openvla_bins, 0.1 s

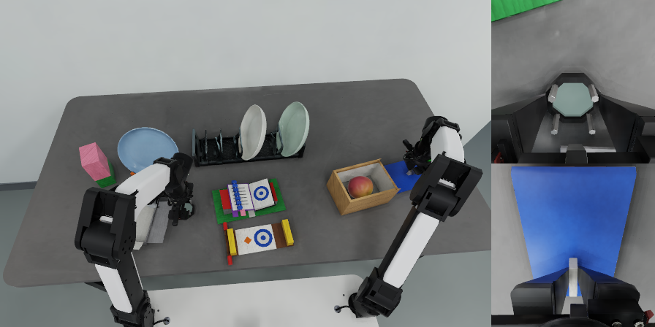R 578 27 989, 19 50 84, -28 -80 54, 10. L -199 148 937, 1 56 83, -4 83 -56, 58. Camera 878, -1 -55 -83

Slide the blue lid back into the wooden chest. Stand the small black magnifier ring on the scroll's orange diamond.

128 121 118 128 128 128 0 128 128 128 128 128 128 123
